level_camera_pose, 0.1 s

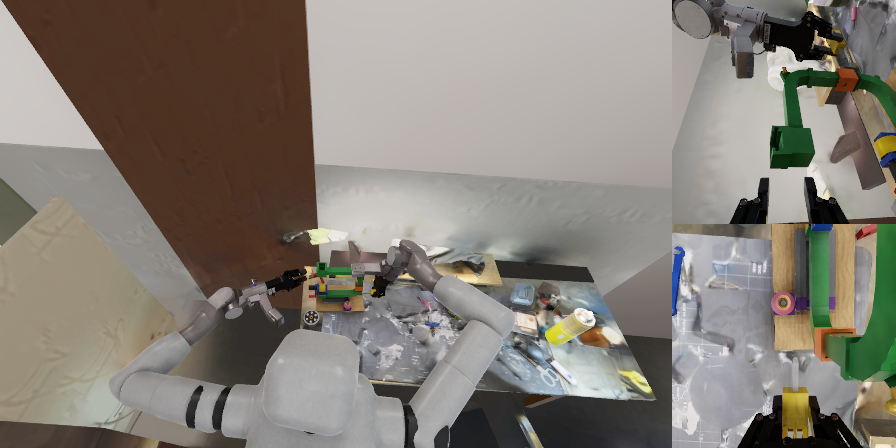R 175 1054 560, -23 97 1, 1 0 100, 23. L -99 942 563, 89 10 45, -4 99 -13, 32. Camera 1193, 2 76 65, 100 -2 0
R544763390477597501501500600023 L475735391589510545496599487032

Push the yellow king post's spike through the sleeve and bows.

R546764392477597501500500600009
